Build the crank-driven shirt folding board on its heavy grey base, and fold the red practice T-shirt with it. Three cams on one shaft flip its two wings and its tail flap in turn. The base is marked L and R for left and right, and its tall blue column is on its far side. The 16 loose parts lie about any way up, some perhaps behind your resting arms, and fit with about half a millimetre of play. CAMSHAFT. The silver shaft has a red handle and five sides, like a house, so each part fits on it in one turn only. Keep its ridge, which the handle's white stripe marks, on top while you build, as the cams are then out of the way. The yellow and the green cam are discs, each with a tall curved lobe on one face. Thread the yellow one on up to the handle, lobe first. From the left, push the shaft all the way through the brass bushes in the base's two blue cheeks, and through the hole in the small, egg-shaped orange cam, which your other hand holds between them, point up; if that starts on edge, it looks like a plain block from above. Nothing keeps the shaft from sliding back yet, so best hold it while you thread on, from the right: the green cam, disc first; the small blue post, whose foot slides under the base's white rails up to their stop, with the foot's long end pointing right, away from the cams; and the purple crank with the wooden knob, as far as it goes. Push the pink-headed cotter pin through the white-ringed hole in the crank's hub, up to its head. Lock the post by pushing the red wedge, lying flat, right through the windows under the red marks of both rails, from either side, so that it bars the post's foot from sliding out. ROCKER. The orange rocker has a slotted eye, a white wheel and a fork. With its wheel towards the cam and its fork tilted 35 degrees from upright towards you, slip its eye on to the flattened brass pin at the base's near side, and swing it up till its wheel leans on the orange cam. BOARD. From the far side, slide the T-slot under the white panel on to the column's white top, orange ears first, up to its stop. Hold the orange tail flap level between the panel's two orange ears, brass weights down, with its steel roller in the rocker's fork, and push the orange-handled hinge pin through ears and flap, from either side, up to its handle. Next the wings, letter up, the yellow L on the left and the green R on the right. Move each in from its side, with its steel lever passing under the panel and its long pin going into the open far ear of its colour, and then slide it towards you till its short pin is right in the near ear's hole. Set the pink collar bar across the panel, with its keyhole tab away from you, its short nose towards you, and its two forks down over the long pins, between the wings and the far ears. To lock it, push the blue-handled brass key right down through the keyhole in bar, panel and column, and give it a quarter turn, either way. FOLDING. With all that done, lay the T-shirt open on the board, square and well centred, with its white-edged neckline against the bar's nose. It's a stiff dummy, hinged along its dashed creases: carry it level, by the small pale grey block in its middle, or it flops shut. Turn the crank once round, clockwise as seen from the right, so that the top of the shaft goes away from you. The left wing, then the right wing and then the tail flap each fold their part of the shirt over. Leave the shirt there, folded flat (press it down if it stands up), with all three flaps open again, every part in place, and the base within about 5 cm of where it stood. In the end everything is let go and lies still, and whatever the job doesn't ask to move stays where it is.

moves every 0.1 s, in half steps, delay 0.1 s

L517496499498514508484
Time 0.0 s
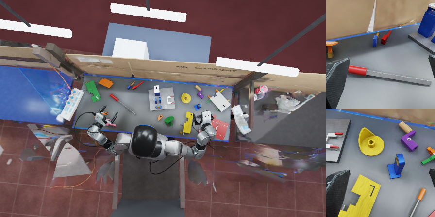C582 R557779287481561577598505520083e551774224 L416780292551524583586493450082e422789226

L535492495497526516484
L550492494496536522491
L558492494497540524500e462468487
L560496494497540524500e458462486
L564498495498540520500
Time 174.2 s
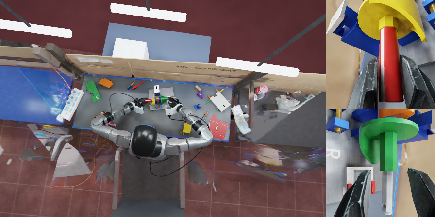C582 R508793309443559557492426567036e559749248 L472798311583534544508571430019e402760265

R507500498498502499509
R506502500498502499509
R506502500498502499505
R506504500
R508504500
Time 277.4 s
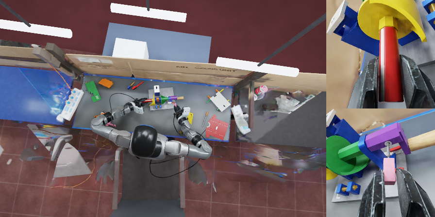C582 R520797301464538585585551513011e559758228 L472798311583534545508571430019e402759265

R497498510
R500498508
R499496510
R499496510
R496496513
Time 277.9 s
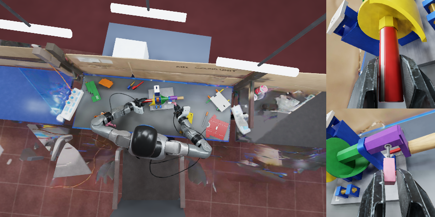C582 R520797303464539585585551513011e559758229 L472798311583534545508571430019e402759265

R497496516
R497496518
R498496514
R498496514
R497496516
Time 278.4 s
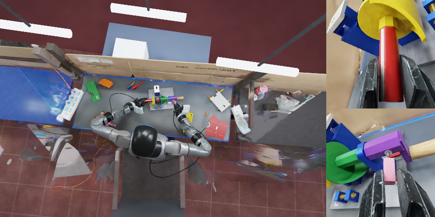C582 R519797305464539585585551513011e558759231 L472798311583534545508571430019e402759265

R497496516
R498496514
R499496512
R499494512502502501490
R499490512504502501490
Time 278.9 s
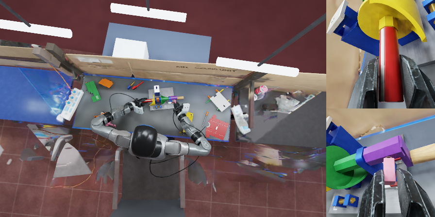C582 R519797307464539585585551513011e558760232 L472798311583534545508571430019e402759265

R499488512
R501486513506502502490
R501486511506502502490
R501486511
R500500500500500500490
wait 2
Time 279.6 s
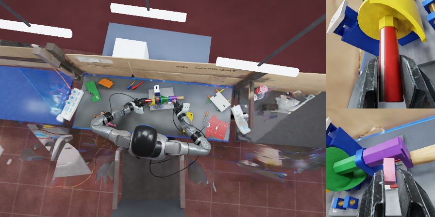C582 R519797308464539585585551512011e558761232 L472798311583534545508571430019e402759265

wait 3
L499498504
L500494508502498499490
L498496506502498499517
L499496504500498500517
L486492498500498500514
L474490490
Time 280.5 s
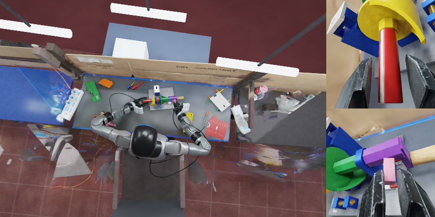C582 R519797307464539585585551512011e558761232 L472798310583535544507571430034e401758264

L459482482
L454474478
L440468491500504506516
L430466505499508516516
L431472516498506522509
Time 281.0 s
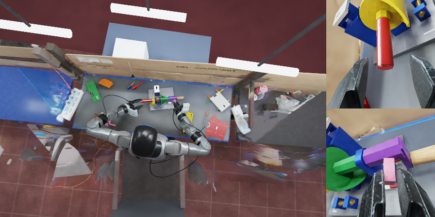C582 R519797308464539585585551512011e558761232 L460794306582540541501570429049e399749260

L429472523499506525500
L427470529498508529500
L437476530500504523500
L439476537499504525500
L435476546499506531500
